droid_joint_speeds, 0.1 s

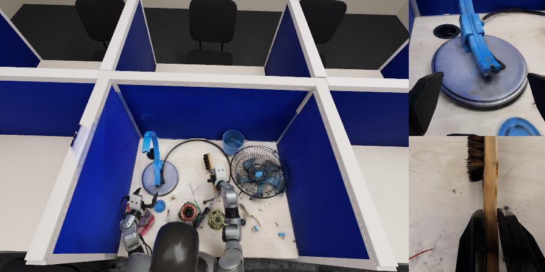R joints -52 -10 -4 14 16 66 14, 394 -85 54, 62 36 -70, 27 -93 -24, 11. L joints -2 6 31 -30 -1 36 -44, 282 219 91, 92 -23 -32, -22 -97 6, 82. Camera 56 -48 1059, 49 2 -87, 7 -100 1

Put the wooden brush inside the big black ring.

[-0.28, 0.11, -0.05, 0.76, -0.12, -0.50, -0.10, 1.00, 0.00, 0.00, 0.00, 0.00, 0.00, 0.00, 0.00, 0.00]
